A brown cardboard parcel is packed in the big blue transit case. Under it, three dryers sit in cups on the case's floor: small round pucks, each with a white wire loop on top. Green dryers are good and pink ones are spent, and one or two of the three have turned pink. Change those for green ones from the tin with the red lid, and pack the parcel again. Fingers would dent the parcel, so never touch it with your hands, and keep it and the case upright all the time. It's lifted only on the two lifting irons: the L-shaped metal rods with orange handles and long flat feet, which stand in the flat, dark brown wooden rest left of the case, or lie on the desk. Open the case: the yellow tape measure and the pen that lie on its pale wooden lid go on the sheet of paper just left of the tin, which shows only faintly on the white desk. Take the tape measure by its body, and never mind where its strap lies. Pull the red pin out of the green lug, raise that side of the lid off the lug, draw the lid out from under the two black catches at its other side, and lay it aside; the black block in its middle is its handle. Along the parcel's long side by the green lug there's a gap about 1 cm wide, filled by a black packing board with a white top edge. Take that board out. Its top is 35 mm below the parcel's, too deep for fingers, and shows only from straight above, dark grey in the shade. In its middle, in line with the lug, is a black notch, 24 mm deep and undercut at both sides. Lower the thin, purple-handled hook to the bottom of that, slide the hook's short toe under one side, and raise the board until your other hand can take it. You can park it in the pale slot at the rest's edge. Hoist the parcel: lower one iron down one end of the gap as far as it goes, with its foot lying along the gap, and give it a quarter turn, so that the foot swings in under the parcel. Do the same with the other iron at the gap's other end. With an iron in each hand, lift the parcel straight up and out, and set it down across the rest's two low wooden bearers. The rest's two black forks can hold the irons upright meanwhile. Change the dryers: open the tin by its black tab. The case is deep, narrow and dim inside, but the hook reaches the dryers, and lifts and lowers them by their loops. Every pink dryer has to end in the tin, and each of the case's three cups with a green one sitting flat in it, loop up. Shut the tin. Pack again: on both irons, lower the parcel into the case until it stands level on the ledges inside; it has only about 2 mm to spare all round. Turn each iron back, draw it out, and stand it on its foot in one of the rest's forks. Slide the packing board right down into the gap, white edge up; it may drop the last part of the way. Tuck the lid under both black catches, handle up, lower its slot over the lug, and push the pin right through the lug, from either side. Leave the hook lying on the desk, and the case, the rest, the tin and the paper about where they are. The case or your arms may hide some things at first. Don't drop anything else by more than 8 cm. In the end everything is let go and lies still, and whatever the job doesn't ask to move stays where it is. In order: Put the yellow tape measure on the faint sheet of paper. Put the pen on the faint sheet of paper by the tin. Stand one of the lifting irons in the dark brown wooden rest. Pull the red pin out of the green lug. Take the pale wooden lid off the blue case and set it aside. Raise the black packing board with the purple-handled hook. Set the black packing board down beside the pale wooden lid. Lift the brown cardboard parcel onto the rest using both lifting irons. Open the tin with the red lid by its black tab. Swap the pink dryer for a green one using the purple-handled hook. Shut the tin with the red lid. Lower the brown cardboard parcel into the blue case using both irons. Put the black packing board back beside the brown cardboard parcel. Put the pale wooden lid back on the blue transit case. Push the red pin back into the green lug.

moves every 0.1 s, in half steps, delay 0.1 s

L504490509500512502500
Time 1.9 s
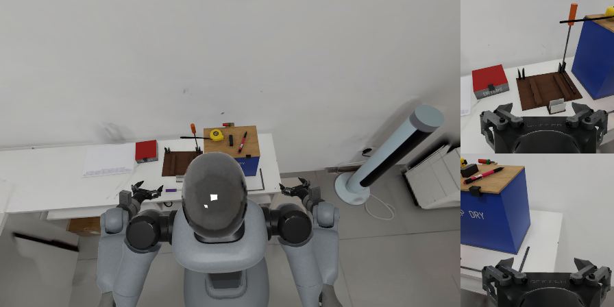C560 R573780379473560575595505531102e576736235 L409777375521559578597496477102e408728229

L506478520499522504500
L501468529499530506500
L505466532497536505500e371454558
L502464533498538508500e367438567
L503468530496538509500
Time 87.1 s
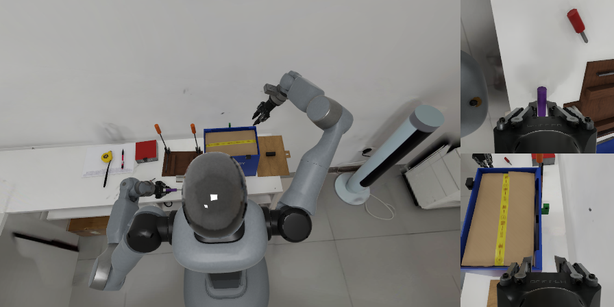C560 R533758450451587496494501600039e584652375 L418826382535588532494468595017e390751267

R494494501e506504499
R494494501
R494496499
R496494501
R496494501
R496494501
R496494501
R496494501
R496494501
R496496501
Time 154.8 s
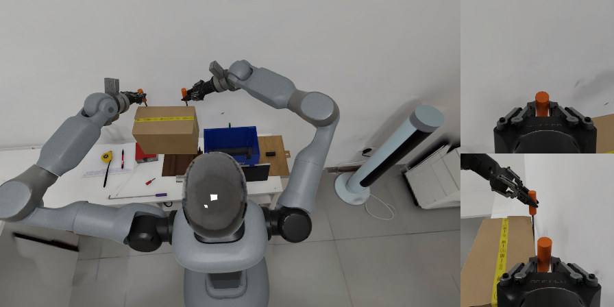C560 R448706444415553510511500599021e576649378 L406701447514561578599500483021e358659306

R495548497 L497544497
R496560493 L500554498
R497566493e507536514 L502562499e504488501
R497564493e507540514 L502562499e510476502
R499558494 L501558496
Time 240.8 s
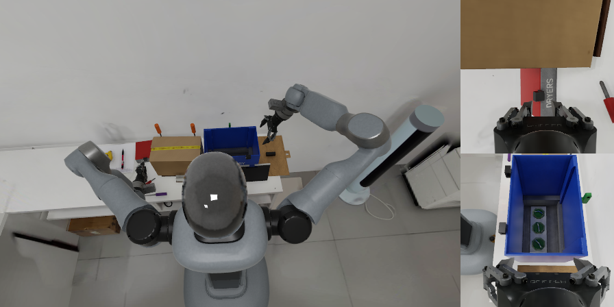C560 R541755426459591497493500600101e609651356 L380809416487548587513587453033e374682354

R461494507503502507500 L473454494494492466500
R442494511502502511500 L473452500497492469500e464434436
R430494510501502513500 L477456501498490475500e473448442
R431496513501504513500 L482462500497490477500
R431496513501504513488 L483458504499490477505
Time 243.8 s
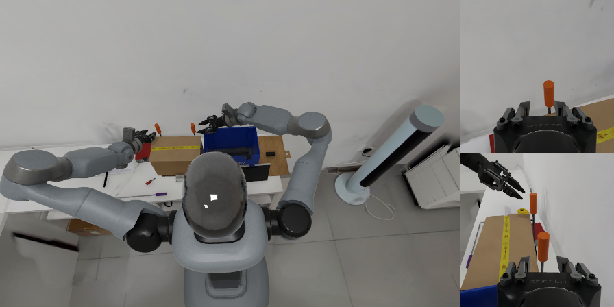C560 R459763444416553511512500599046e583682384 L402757438513561578598505480043e367644321

Re489484504 L513498507499498496500
L509500504
L509500504499498496500
L509502504
L507500504499500496500
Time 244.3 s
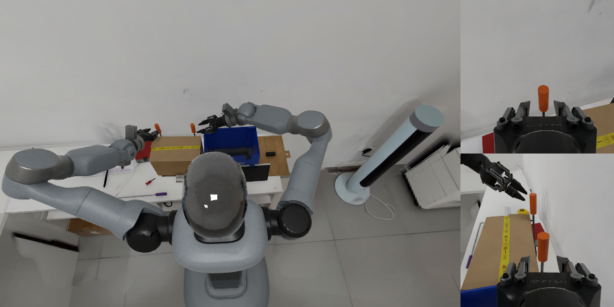C560 R459763443416553510512500599046e582681384 L406757440514561578598501481043e367645322

L503500503
hold
hold
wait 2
R487508501 L502510511
R475516502 L505518522
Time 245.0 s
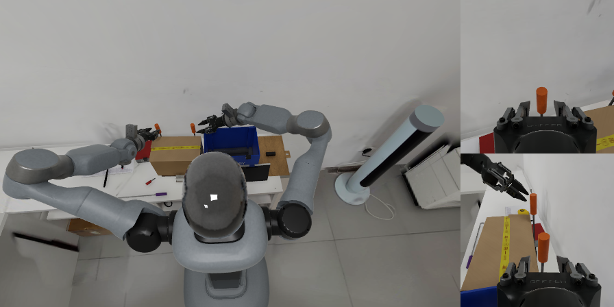C560 R458763444416553511512500599046e581681385 L406758441515561578598500481043e367646323

R479514501 L502512517
R483510502 L500508516
R482510506 L500510518
R479512501 L500512518
R485510501 L501508515
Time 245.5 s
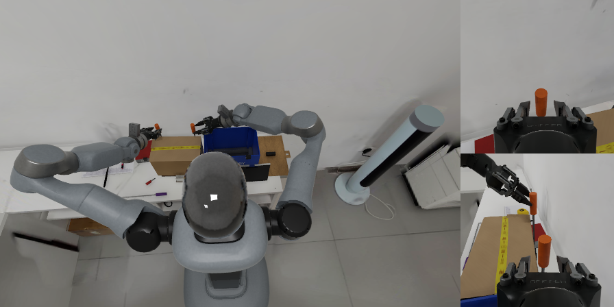C560 R453766444416553510512500599046e577683386 L407761445515561577598500481043e368649328

R489506504e485496505 L501506513
R491506504e485494505 L499506512
R493508503 L499506512
R493506503 L500504510
R491506502 L502504511
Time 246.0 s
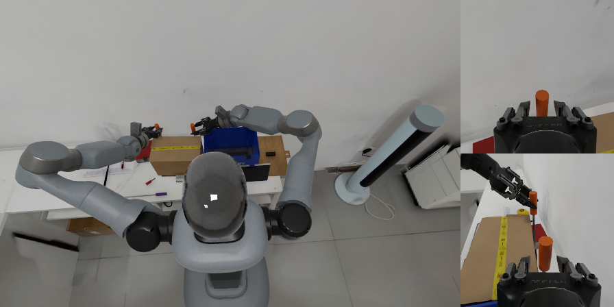C560 R450768444416553510512500599046e574683387 L407763447515561578598500481043e368650332

R491508502 L502504509
R496504501500500500460 L501500504500500500460
R500502502500500500460 L500498502500500500460
R500500500500500500465 L500498502500500500468
R500500500500500500479 L500498502500500500479
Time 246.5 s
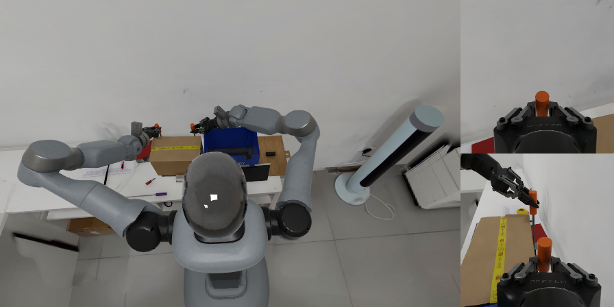C560 R449768445416553510512500599021e573684388 L408764448515561577598499481021e369650333

R500500500500500500479 L500498502500500500479
R500500500500500500479 L502498500500500500479
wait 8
R501498496 L501498496
R500496492 L502494490501500502490
R500490492 L500490492
R500484498 L499488494
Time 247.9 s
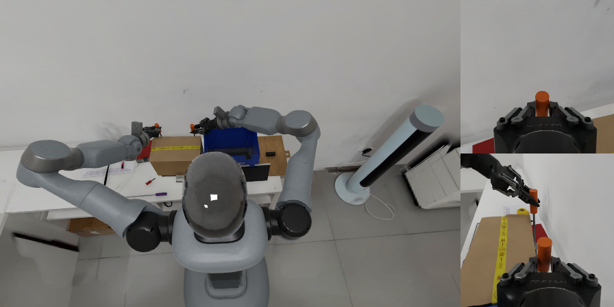C560 R449768443416553510512500599021e573683387 L408762447515561578598501481022e369649332

R501474502 L498482500
R501470502 L498478500
R500456500 L498462500
R500446500 L499452498
R498436501 L498444500
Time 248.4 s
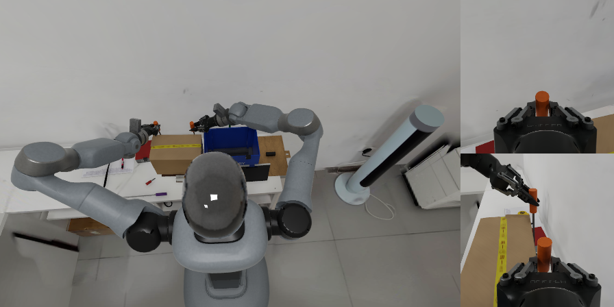C560 R449760443416554510512500599021e575678387 L408754447514561578598501481022e369646327

R500436500 L498444500
R498434500 L498442500
R498434501 L498442500
R496434501 L496442499
R496436501 L496442499
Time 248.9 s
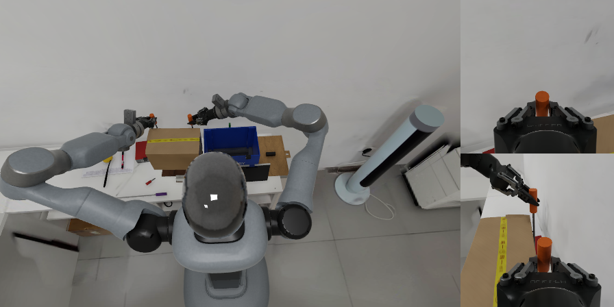C560 R449745444416554510512500599021e577671385 L407739447514561578598501481022e369640318

R496436501e512482493 L496444499
R496434501e512484493 L498442501
R498432501 L498442501
R498432500 L495440503
R498434500 L496440501
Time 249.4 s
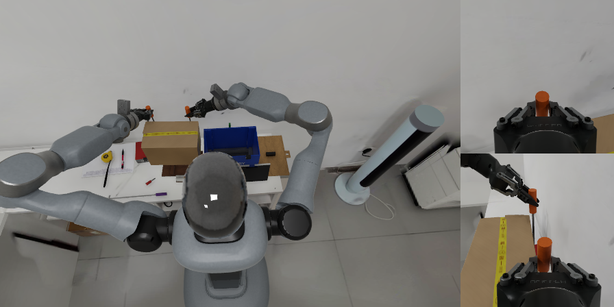C560 R448730444416554510512500599021e578665383 L407724447515561578598500481022e371635311

R498434501 L496440501
R500434502 L497440503
R501434504 L497438503e517476481
R501434504 L499436504e519474482
R501432504 L497438503
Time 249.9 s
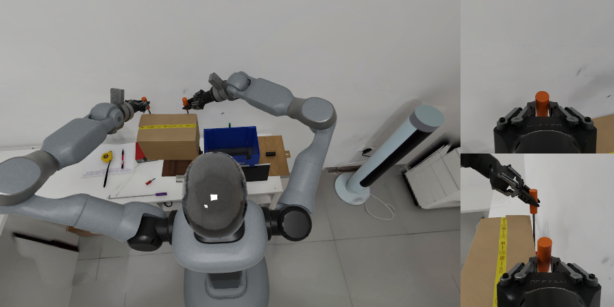C560 R448715443416554510512500599021e579658380 L407709447515562577598500481022e374630306

R505434503 L501440504
R509436504 L505438503
R530456505 L526458504
R550472508 L546478505
R562492506 L559494502500498500490e531470516
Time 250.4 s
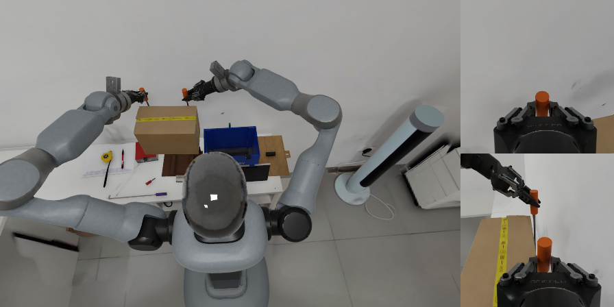C560 R453703444416553510512500599021e582654377 L412698448514561578598500482022e378625304

R561496504500498502490 L560500500e533470516
R559498502 L560502498
R561498504 L560504500
R561496504 L562502500
R561496502 L560500500500500500490
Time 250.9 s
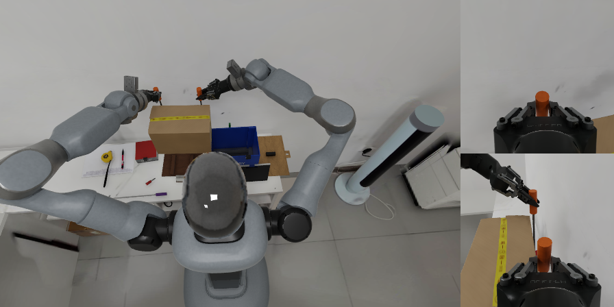C560 R468703444416553509511500599021e591654373 L427698448513561578599500483022e386619309

R559496504500498500490 L560500500
R559498504 L562500500
R558496506 L561502502502498500490
R562496506 L561502502e512498529
R559496504 L562502498e505504532
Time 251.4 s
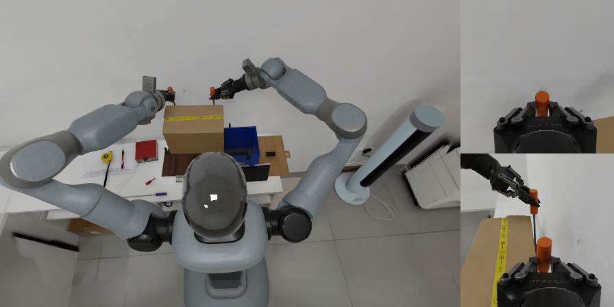C560 R483703445416553508509500600021e599655368 L442698448512561579599501485022e393615314

R559498504500498500490 L562500500
R559496504 L563498503
R562494508e529514482 L561500502500498500490
R562494508e529516482 L561498502e505510540
R560494506 L561496504e493520546
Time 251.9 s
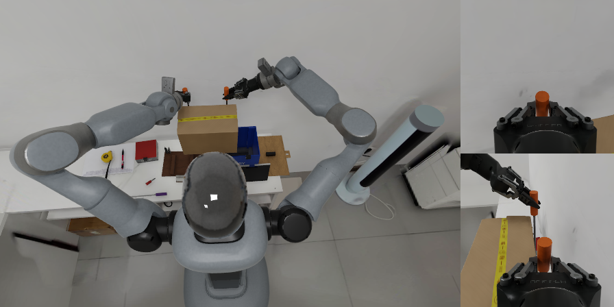C560 R497703445416554507508500600021e605657364 L458698447511561578599501486022e398614322

R559498504501500502490 L561498504
R560500506 L561498504
R558502507 L555500503e508514545
R552502506500500500490 L547502503500498500490e493526548
R540502503 L536502502
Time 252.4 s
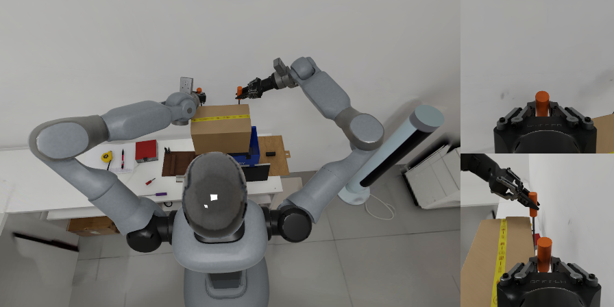C560 R511704445415553506507500600021e610659360 L472699447510562578599501486022e399617332

R532504505 L530500505
R526502504 L523502506e490526533
R524502504 L520502503e479536538
R520504501 L516502502
R516504502 L514500503
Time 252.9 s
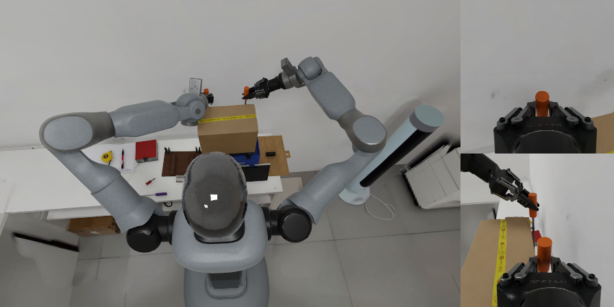C560 R517705446416553506507500600021e612660359 L478700447510562578599501486022e398623340

R514502501 L507500504e486528525
R512502501 L509500504e479536530
R514502501 L509500504
R514502501500498500490 L512498503
R510500502 L505498503e489526522
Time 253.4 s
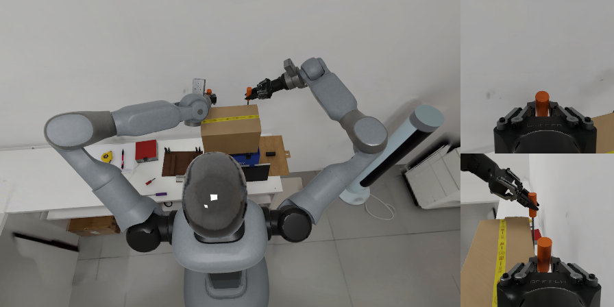C560 R520705446415553506506500600021e612661358 L481700448510561578599501486022e396627345

R505500503 Le485526519
hold
L499496504
L497498503
hold
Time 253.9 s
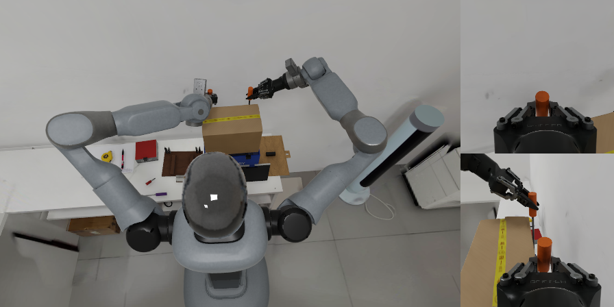C560 R521705446416553506506500600021e612661358 L481700448510561578599501486022e395630347

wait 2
R500502500 L500500502
R500504500 L501502502
R502506500 L501506502e488526516
R502508500500504500490 L501508502500502500490e483532521
R502512500 L502512500
R503512497 L504512501
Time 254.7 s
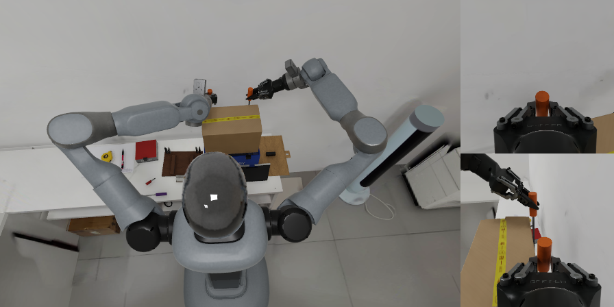C560 R521707446416553507508500600021e613661358 L481702448511561578599501486022e393634350

R502512499 L502512500
R502514500 L502514500e488528516
R502516500 L502518500e487532520
R502516500 L500520498
R502518500 L501526496
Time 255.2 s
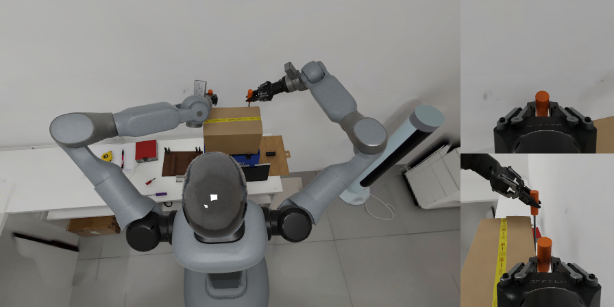C560 R520710446416553507508500600021e613662358 L481703450511560579599500486022e391639352

R502518500 L499532494
R504512501 L498532491e491524512
R504510501 L498536489493502503490e490528514
R504512501 L499540487493502503490
R504514501 L499544487493502503490
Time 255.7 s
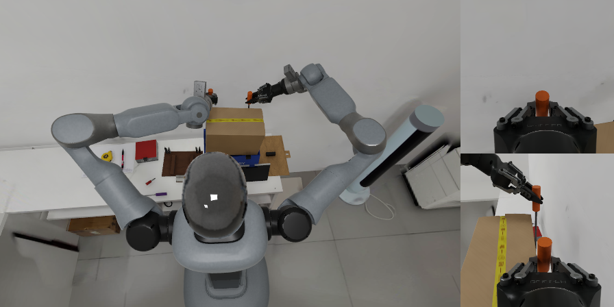C560 R520713446415553507508500600021e613663359 L482703451512558581599500486022e390642354

R502510500 L499544485491502502490
R502508500 L498548483491502502490
R502508500 L498552483491500504490e497522514
R502506500 L498552483489500504490e499522514
R502504500 L498552481487502503490
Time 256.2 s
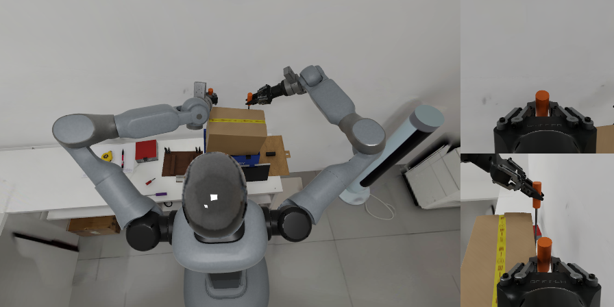C560 R520715447416553507508500600021e613664359 L482703451512557582599500486022e389643355

L498552481489502504490
L498552481489502504490
L498552481489502504490
L498552481489502504490
L499552479489502504490
L497552479487502503490
L497552479487502503490
L499552479489502504490
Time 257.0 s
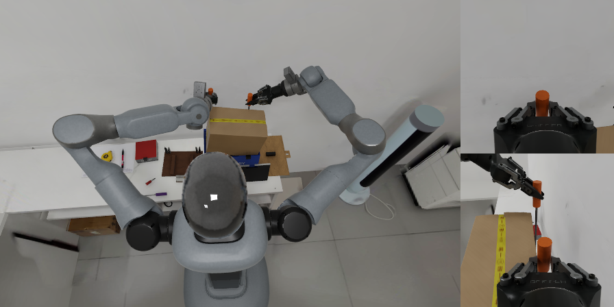C560 R521715447416553507508500600021e613664359 L481703452512556582599500486021e389644355

L499552479489502504490
L499552479489502504490
L498552481487500503490
L500500500500500500490
hold
L500506498
L500506498
L500506498
L499504496
L499504496
L499502494500498500490
L499500494
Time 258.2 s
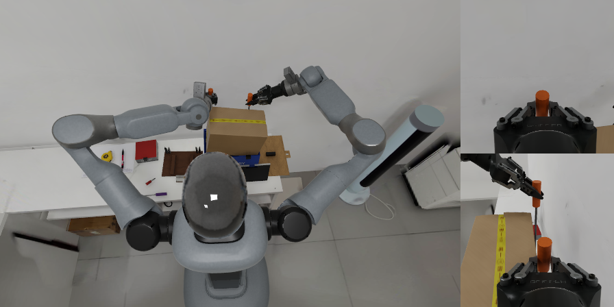C560 R521715447416553507508500600021e613664359 L481703451512556582599499486021e389644355

L502500492502500500490
L502500490
L500500490e495512503
L498500491e495512505
L502498492
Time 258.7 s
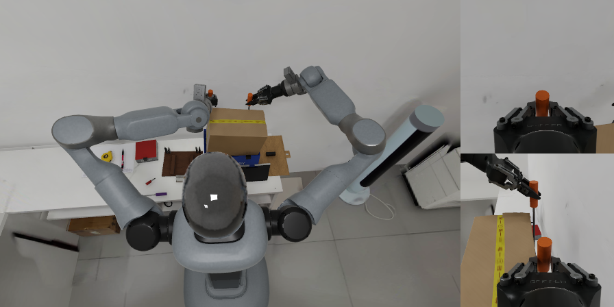C560 R521715447416553507508500600021e613664359 L481704449512556582599500486021e388645355

L502492492502500500490
L501492494
L501492494
L500494498
L500494500
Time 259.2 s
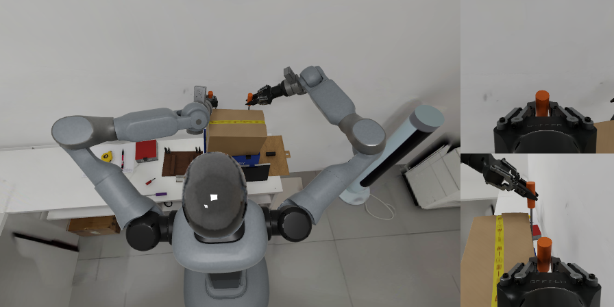C560 R521715447416553507508500600021e613664359 L482703448511556582599500486021e388645355

L500494500
L500494500
L500494500
L500494500
L500494502
L500494502
L500496500
L500496500
L500496502
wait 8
L500502500
L500504500
L500508500
L500512500502500500490
L500518498
L499520498
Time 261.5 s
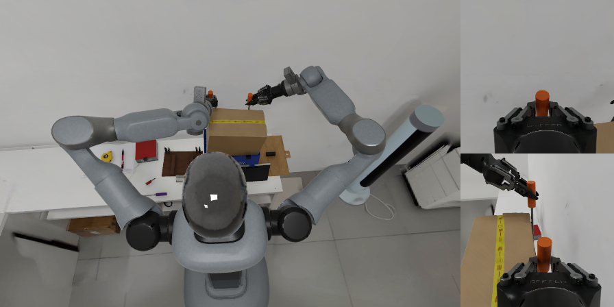C560 R521715447416553507508500600021e613664359 L481704448511554583599500486021e388646355

L500522498
L500520500
L500516498
L500514498
L502516499
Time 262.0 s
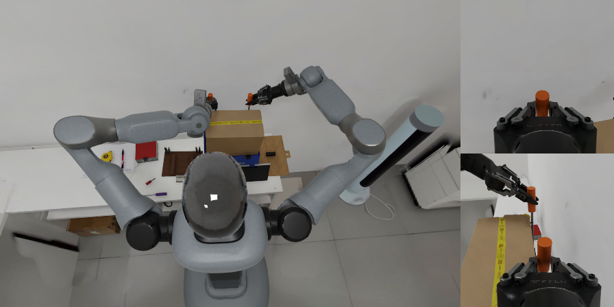C560 R521715447416553507508500600021e613664359 L481707448511554583599500486021e388647356

L502518500
L502512499
L502510499
L502512499
L502512499
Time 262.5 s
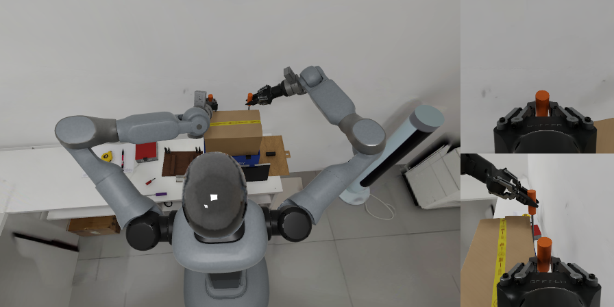C560 R521715447416553507508500600021e613664359 L481709448511554583599500487021e388647356

L502508499
L502504499
L502504499
L502504499
L502504499
L502504499
L502504499
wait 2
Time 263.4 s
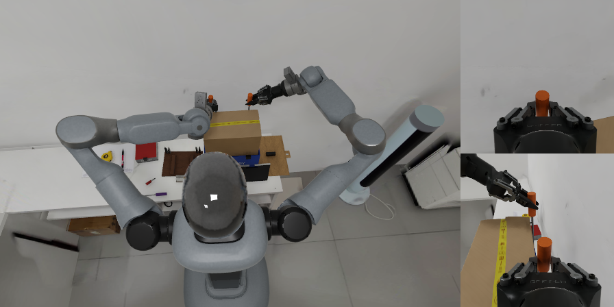C560 R521715447416553507508500600021e613664359 L481710448511555583599500486021e388648357

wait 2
R500508500 L498508500
R500514500 L498514500
R500530498 L499528498499500498490
R501540496 L499538498
R501550496 L497548497
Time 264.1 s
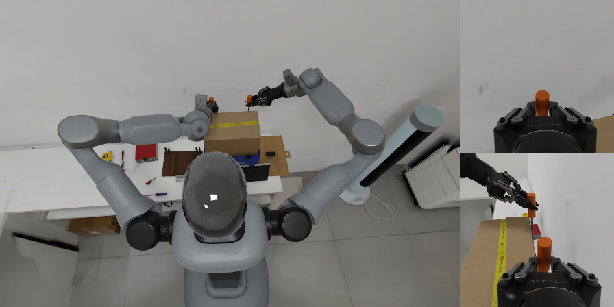C560 R521720447415553507508499600021e613666359 L482715448512554583599499486021e388650358

R500552498 L496550499
R500552498 L498550500
R500552498 L499552498
R500552498 L499552498
R500552498 L499552498
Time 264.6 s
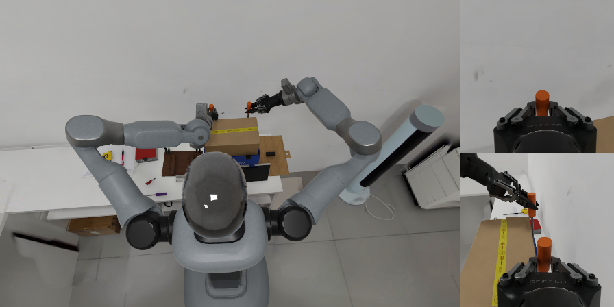C560 R521732446415553507508499600021e614670360 L481727448512554583599499486021e389655361

R500552498 L500550498
R500552498 L500550498
R500554500 L498550500
R500552500 L496550501
R500552500 L498550501
